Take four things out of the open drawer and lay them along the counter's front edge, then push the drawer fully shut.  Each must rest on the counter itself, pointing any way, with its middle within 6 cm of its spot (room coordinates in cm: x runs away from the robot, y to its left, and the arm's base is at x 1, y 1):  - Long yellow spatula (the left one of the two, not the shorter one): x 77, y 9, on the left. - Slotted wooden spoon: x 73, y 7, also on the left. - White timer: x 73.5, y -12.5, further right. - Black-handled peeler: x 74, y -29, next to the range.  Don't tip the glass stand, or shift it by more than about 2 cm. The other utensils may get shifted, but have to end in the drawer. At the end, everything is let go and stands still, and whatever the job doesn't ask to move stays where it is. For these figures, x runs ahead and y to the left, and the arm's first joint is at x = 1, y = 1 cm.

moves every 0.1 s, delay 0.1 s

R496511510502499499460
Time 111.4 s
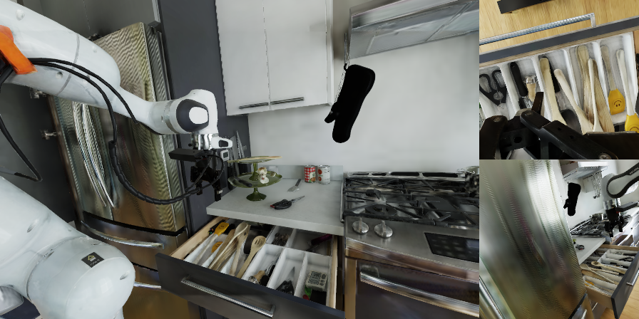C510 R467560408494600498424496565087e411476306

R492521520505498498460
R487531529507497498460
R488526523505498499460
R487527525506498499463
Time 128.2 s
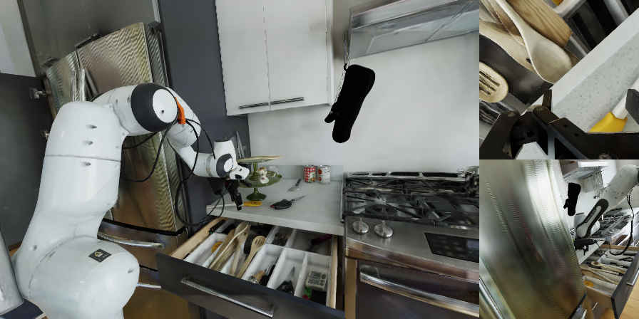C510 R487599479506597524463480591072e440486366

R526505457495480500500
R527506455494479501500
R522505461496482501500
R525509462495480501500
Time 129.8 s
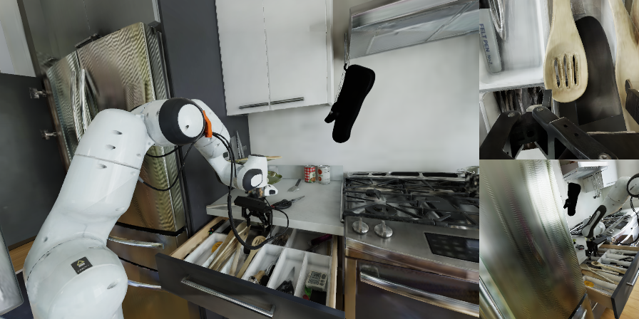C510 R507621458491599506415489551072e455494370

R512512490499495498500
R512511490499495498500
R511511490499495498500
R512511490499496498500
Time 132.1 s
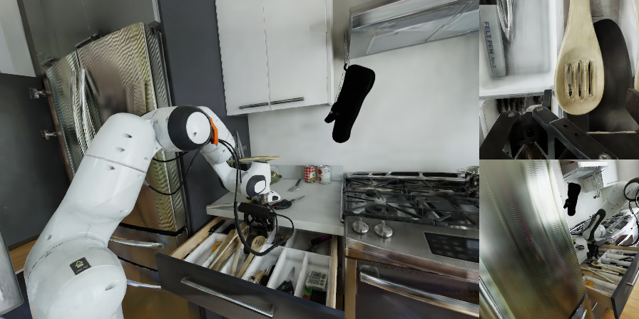C510 R510628456490599504413490548072e458498373

R506509495501498498500
R505510495501498498500
R506510495500498498500
R506509495500498498500
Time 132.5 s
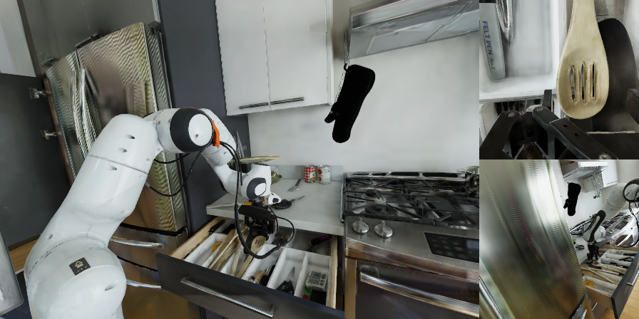C510 R510630456491599504413490548072e459499373

R506506495500498498500
R507504496501498498500
R507502496501498498500
R507501496501498498500
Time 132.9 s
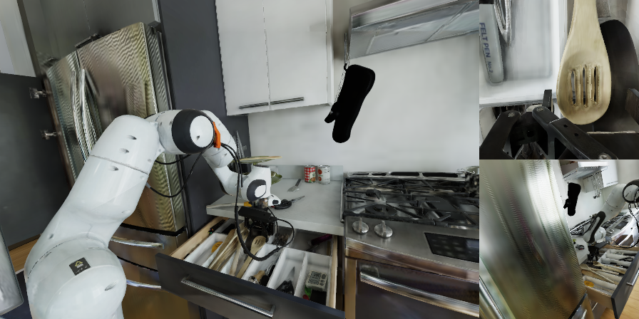C510 R509632456490599503413490548072e459500374

R507501495501498498500
R507501495501498498500
R507501495501498498500
R507501495501498498500
R507501495501498498500
R505501495
R502501495
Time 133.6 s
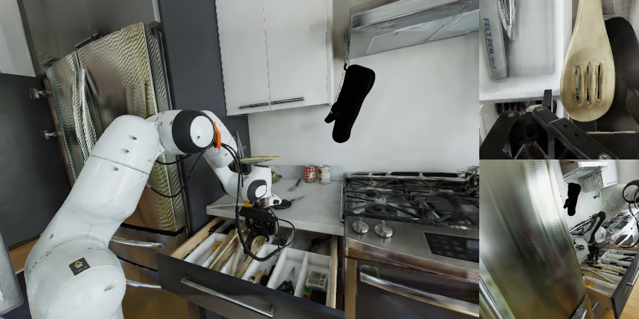C510 R511632456491600504412490547072e459500374

R500501496
R498501496
R498501497
R498501497
R498500497
R498500496
R498500496
R498500496
R498500496
R498500496
R498500497
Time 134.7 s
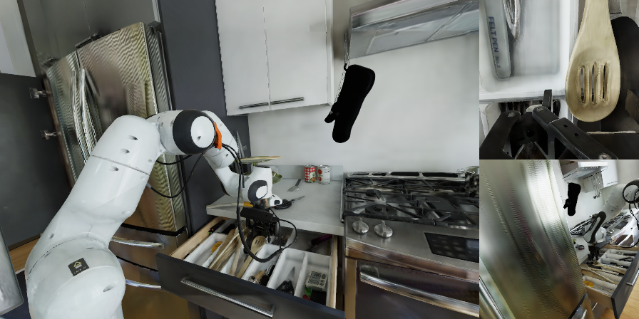C510 R511632456492600504412491547072e460500374

R498499497
R499498498
R499497499
R499497499
R499497499
R498500499
R498503499
R497506500
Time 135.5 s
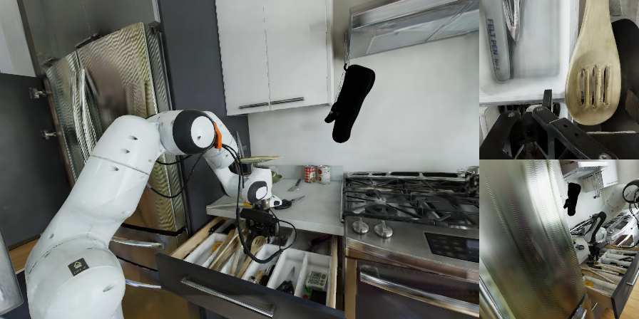C510 R511633455492600504412491546072e460500374

R497508500
R494507503
R491505505
R489504507
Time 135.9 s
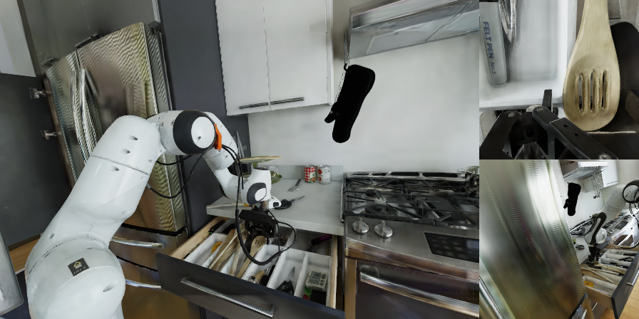C510 R509635455492600505412491546072e460500374

R488502508
R487502508
R486501508
R486501508
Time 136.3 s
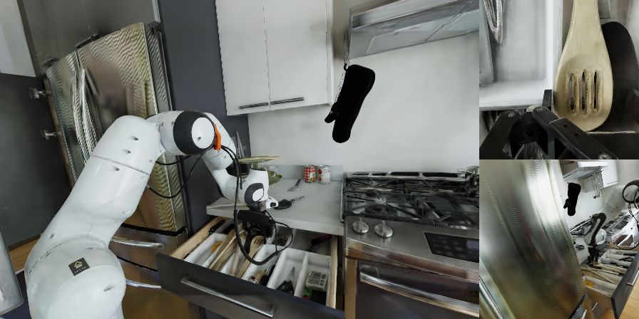C510 R506635457491600505411490545072e459500374

R486501508
R488495503
R491489498
R489486484504501495500
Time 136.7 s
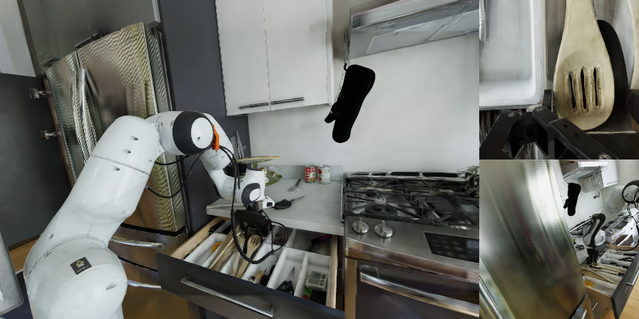C510 R503635459491600505411490544072e458500375

R485483471510501491500
R480483458514500489460
R477482449515498488460
R478483445516498488462
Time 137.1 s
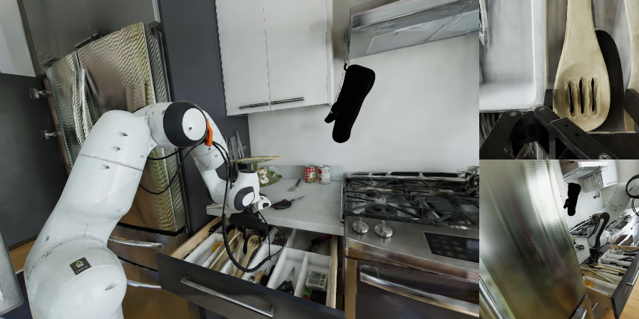C510 R500633453502598518410494542060e454493369

R481484447514498489471
R486487455511499491481
R490490461509500493490
R493492469507500494500
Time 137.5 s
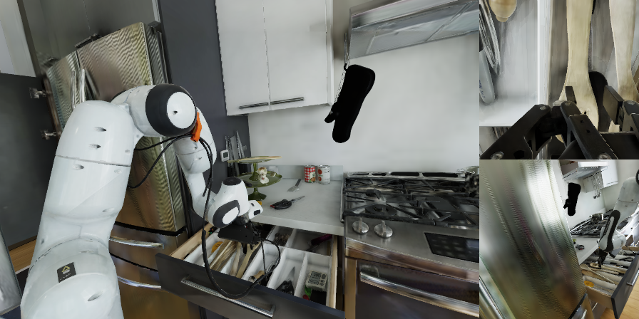C510 R496630442510595531408497540032e452487361

R495495474506500495500
R497496478505500496500
R497497483504500497500
R498501487
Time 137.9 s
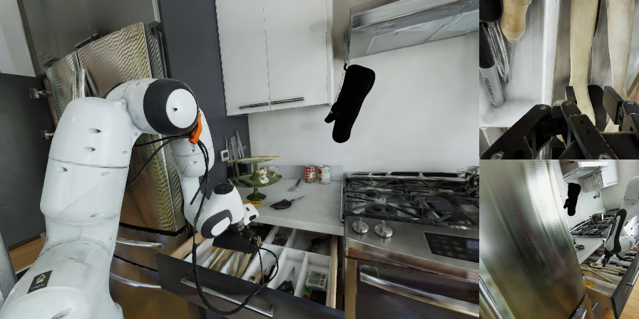C510 R494629436515591538408499539031e455485355

R498504490
R498507492
R498508494
R499507496
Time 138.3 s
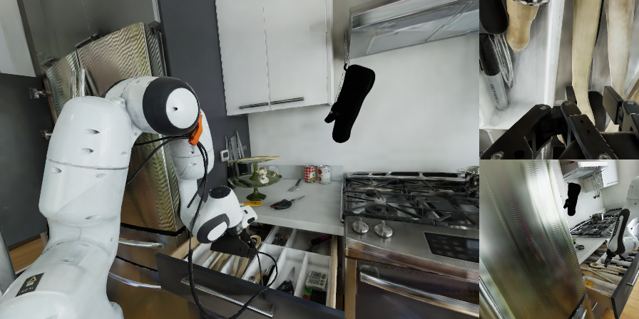C510 R493629432516591539408500539031e456485352

R500506498
R501505499
R501504500
R502504500
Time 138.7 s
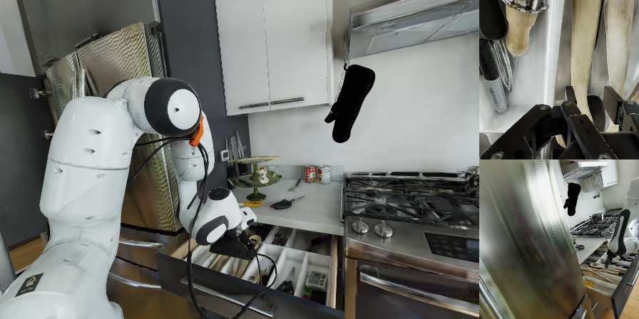C510 R493630431516591539408500539031e457486353

R502503500
R502503500
R502503500
R502503500
R502503500
R501503500
R501503501
R501502501
R501501501
R501500501
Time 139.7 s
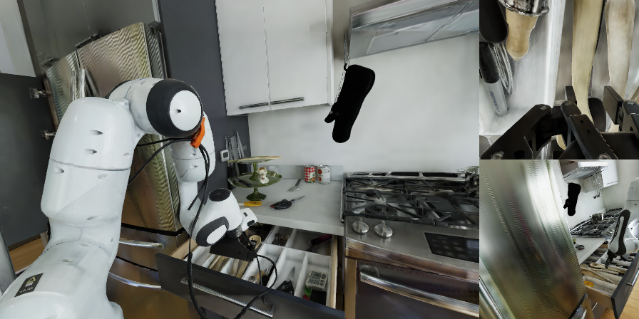C510 R493631431516591539408499539031e458486353

R501500502
R501500502
R501500502
R501500502
R501500502
R501500502
R504506504
R506511507
R506514508
R506516508
R504516508
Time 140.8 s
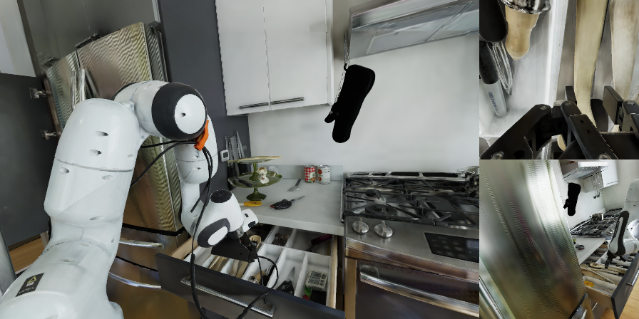C510 R494633432516591539408499539031e460488354

R503514507
R503513507
R503512506
R503512506
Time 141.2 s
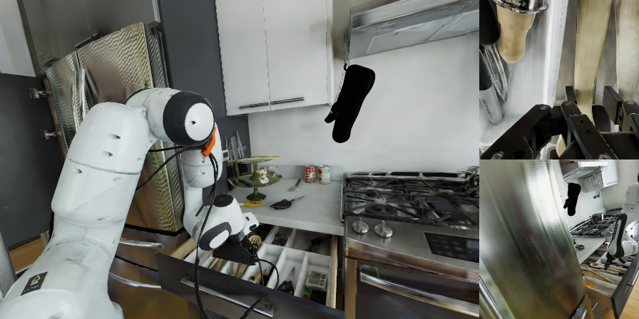C510 R494637434515591540408499538031e463491357

R503512506
R503509505
R503506503
R503503502499501499469
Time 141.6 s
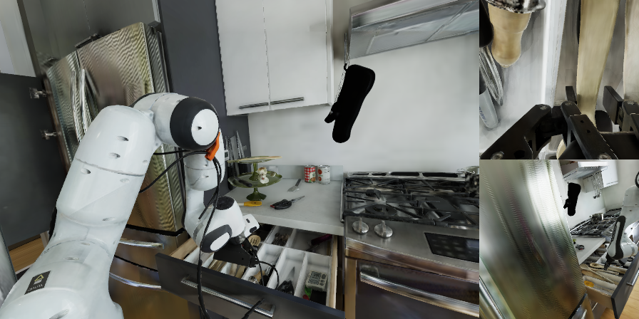C510 R494639435515590540408498538031e465493358

R503501501499501499469
R503500501499501499472
R502499501499501499478
R503499500499501499478
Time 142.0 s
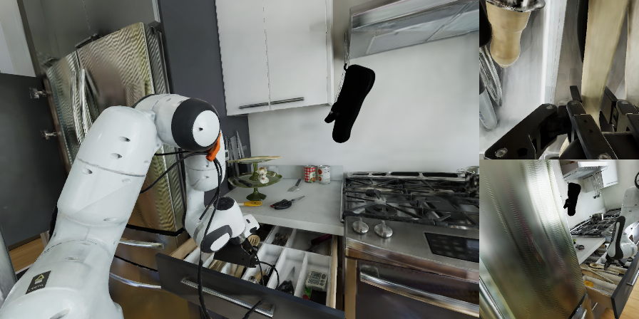C510 R494639435515590540407498538023e465493359

R503498500499501499478
R502492499498501499490
R502486497496501500490
R501479496495501500490
R500474495494501501490
R500476495495501501490
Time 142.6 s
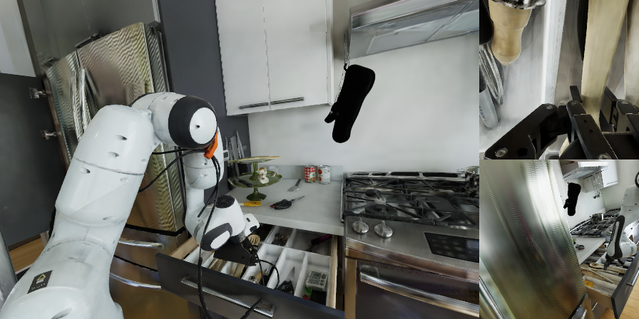C510 R494638435514591538407499538023e463492359

R499481495496501500490
R499487495497501500490
R498493494497502501490
R497495493498502501490
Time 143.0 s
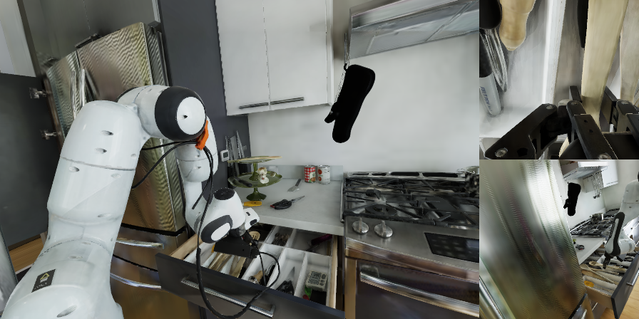C510 R494634436514592537407500537023e458488358

R498495493498502501490
R498495494
R498495494
R498495494
R498495494
R498495494
R498495494
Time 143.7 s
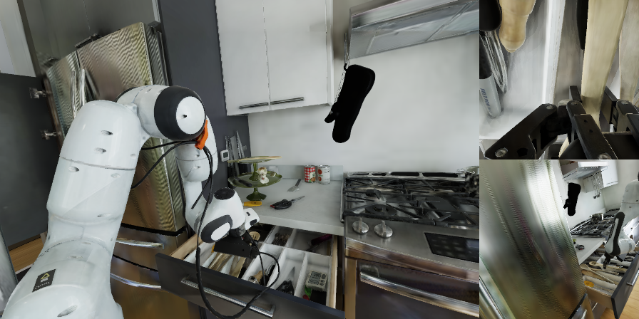C510 R494634435514592536407499538023e457488358

R498495496
R498496497
R498498498
R499499498
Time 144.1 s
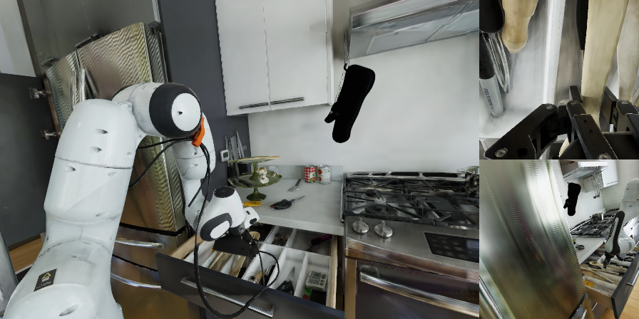C510 R494633435514592535408500538023e456487357

R499500498
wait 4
R497486497497503501490
R495472494495504502490
R492454494494508503490
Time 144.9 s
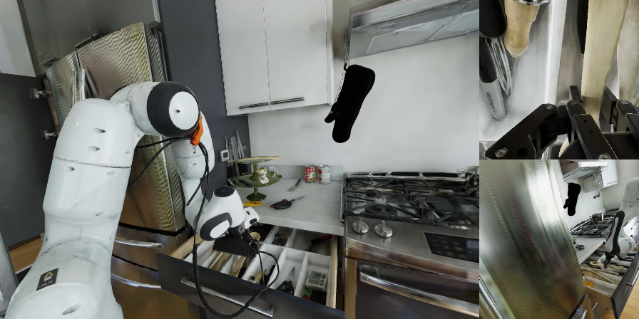C510 R494632433514593533408500539023e453486356

R489439494495511503490
R487432494498516503490
R486433492500520503490
R488442491503523503490
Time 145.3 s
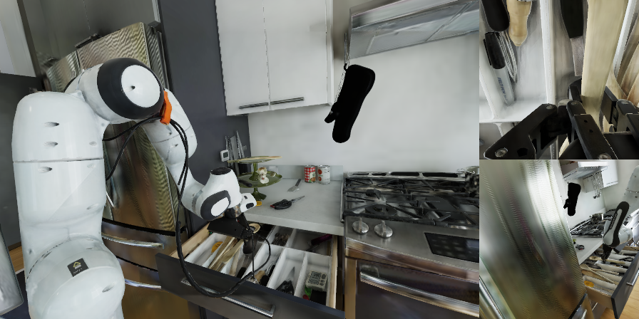C510 R491613434514595527415497552023e436477348

R492450493505524503490
R494460500507524503490
R495467506507524503490
R495477516507524503490
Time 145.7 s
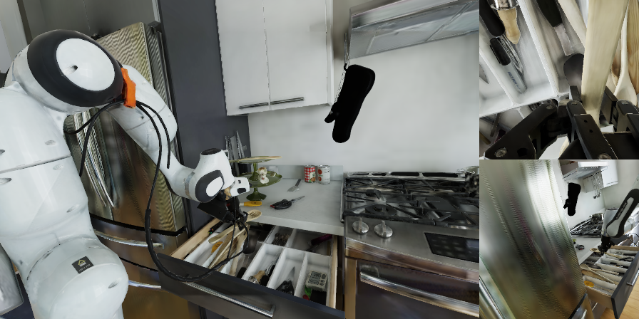C510 R489599434517594530429491570023e427474337

R495485523507524503490
R497494531507524503490
R500500539508524503490
R503504547509524503490
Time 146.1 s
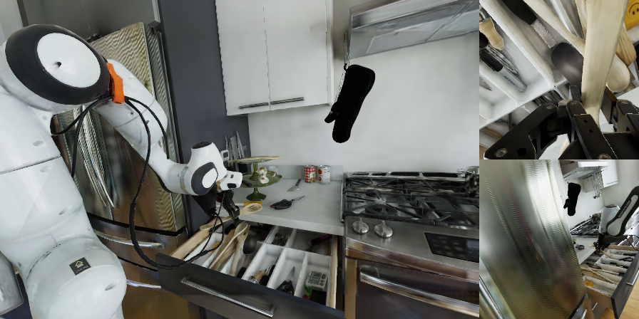C510 R485593440522592532452481586023e424473335

R504509553509524504490
R504512556510524505490
R504512559510524506490
R503512560511524506490
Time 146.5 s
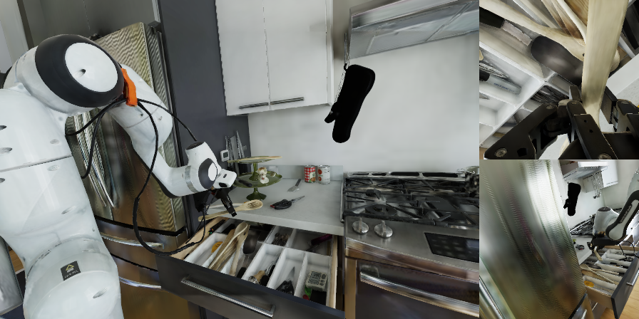C510 R484592452529590533476473593023e428474342

R502512561511524506490
R502513561510524506490
R500514562509524506490
R504517560507520505490
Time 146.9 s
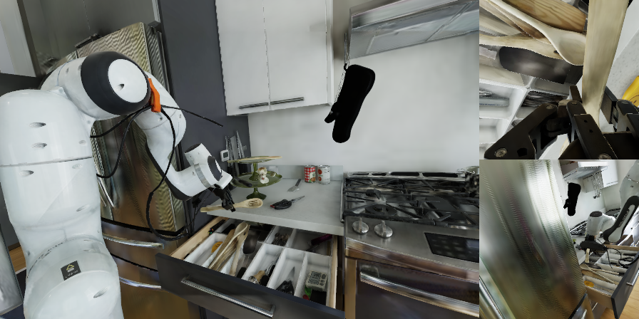C510 R483593464533588535499463593023e434477349

R509520555506515504490
R512522546504510503490
R514523538502505502490
R514523531
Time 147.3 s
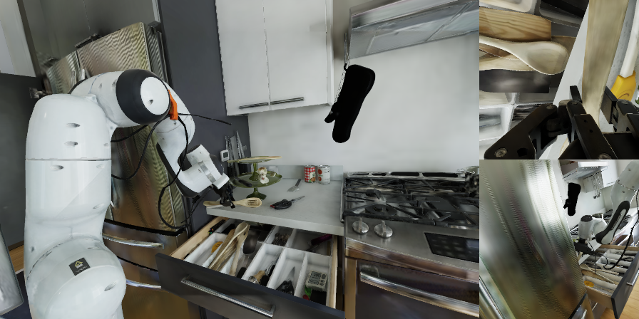C510 R484595477535587535516458589023e440481358

R513521527
R511519524
R508516520
R507515518
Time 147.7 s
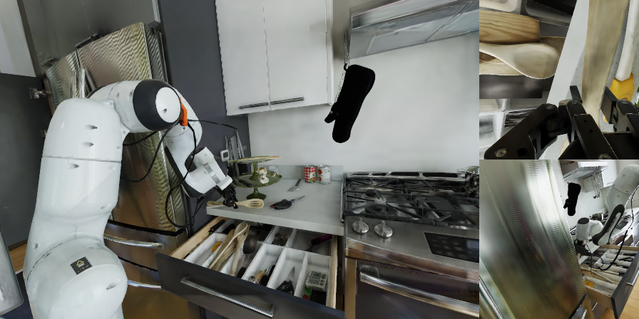C510 R486598481535587535517458589023e443484362

R506515516
R506516515
R506517515
R507518515
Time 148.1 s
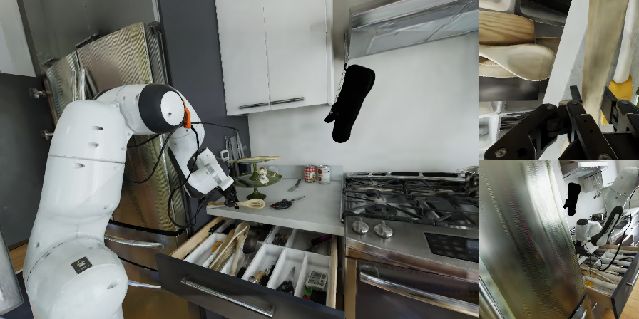C510 R488600484535587535517458589023e444486364

R506516514
R505514512
R503512511
R503511510
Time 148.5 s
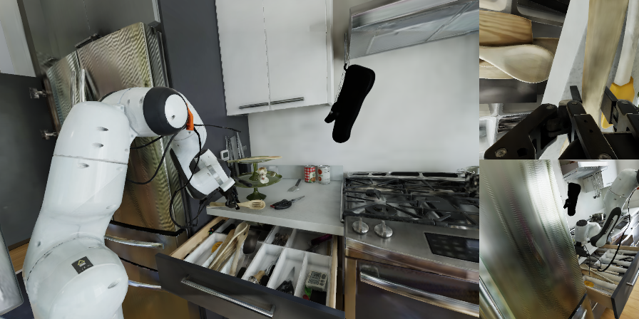C510 R488601485535587534517458589023e445487366

R503511509
R503511509
R503511509
R503511509
R503511509
R502510508
R502508506
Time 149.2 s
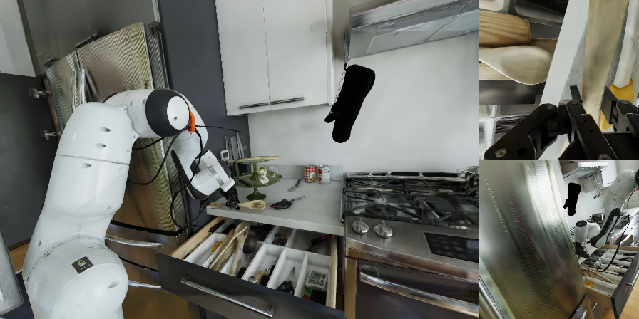C510 R489603486535587535516458589023e446488367

R501504504
hold
R499497500
R499497499
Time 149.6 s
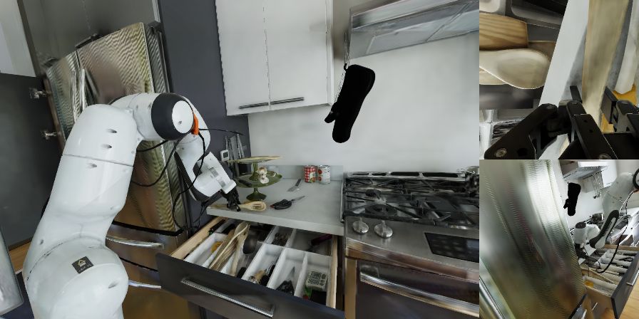C510 R489604487535587535516458589023e447490369

R499497499
R499498498
R499498498
R499498498
R499498498
R499498498
R500498498
R499498497
R499498495
R499498495500500500514
R498498495500500500508
R498498495500500500508
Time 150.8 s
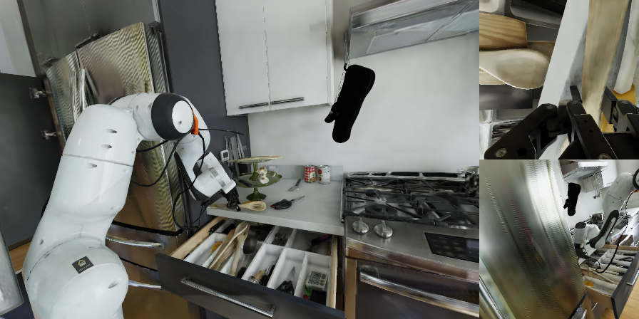C510 R489604487535587535516458589026e447490369

R498498495
R498499495
R498499495
R498499495
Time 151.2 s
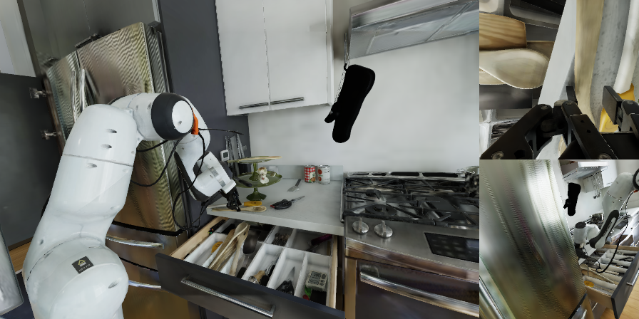C510 R489604487535587535516458589030e447489368

R498499495
R498499495
R498499495
R498499495
R499498495
R497492495
R496485494
R499475481499501502500
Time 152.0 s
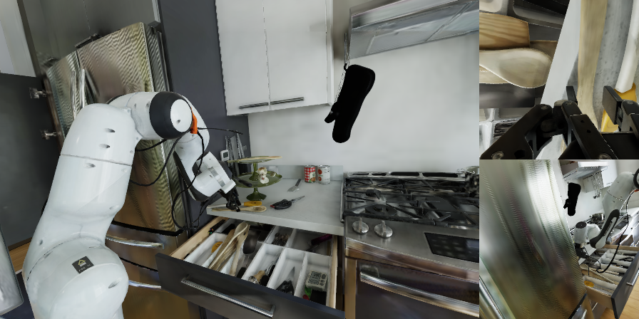C510 R489603486536587535516458589030e446488366

R502468468498502503500
R510472457496503504540
R517478451494503504540
R520486450493502505540
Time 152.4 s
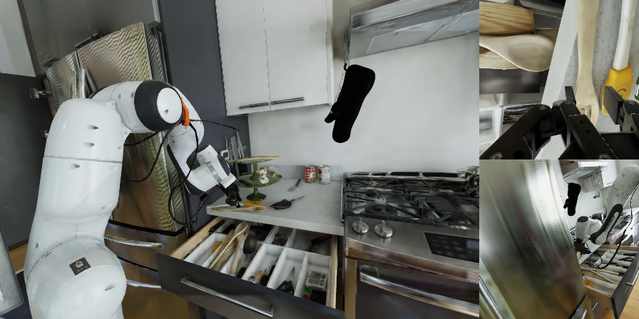C510 R492594478535588532521459589042e443483360

R523495453493502505540
R526501457494501505537
R527505460494501505528
R519505472496500505519
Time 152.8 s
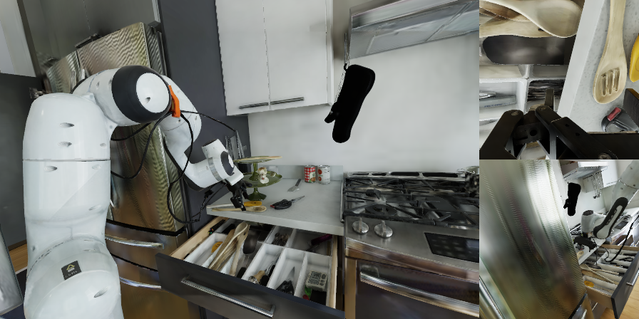C510 R501593465532591526526465590078e441480354

R519505474496500505510
R521505473496501505500
R526505469495501505500
R520503476496500504500
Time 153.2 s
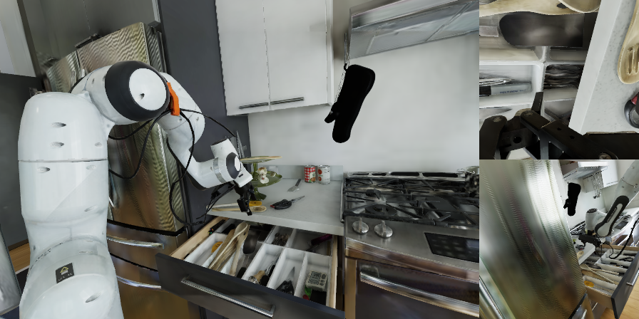C510 R507595458530593523530468590087e442479352

R522503475496500504500
R523504472496501505500
R527505468495501505500
R522503475496500504500
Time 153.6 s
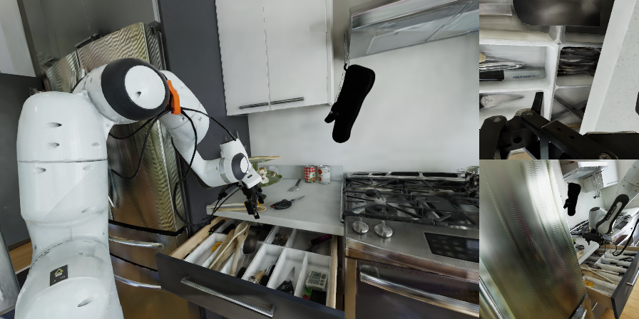C510 R515596449528594519533472590087e443479350

R523503474496500504500
R524504474496501505500
R528504470496501506500
R523502478497500505500
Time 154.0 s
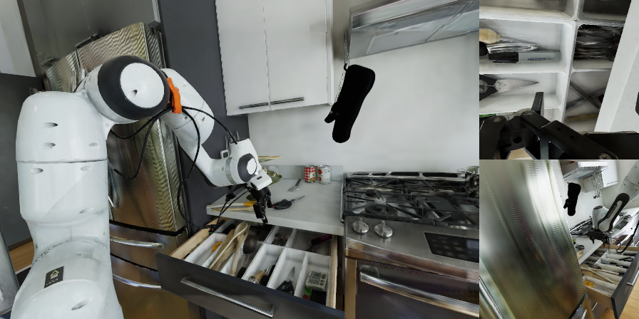C510 R522597440526596514536477590087e444479349

R526502478497500505500
R527502478496500506500
R531504475496501506500
R526503483497500505500
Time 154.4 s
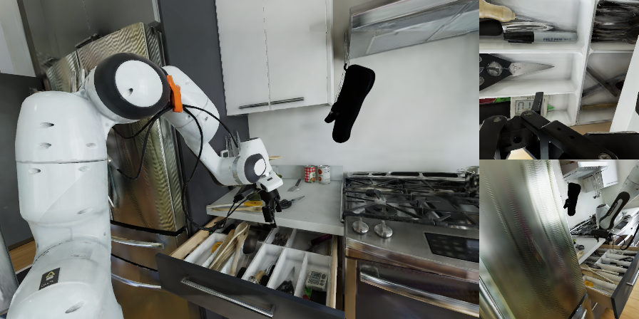C510 R531598430523597509540482590087e446479347

R528508483498500506500
R529514482497501507500
R533517479497501507500
R527515486498500506500
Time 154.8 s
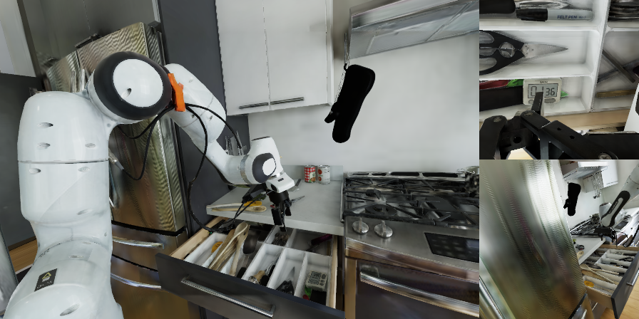C510 R537599422521598506543486589087e448480347

R526522488498500507500
R525528488497501507500
R527533485496501508500
R523527491497500507500
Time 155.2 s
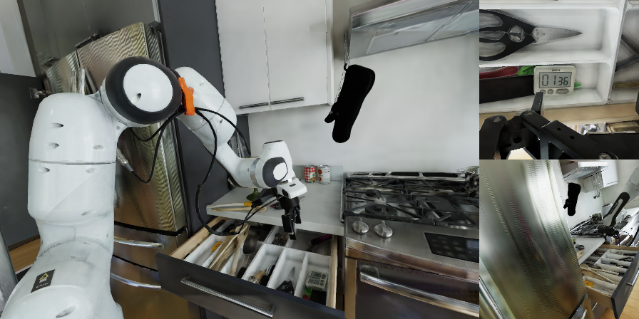C510 R544605414516599501547492588087e454482348

R522532492498500506500
R521537494497501506500
R520544492497501507500
R518536496497500506500
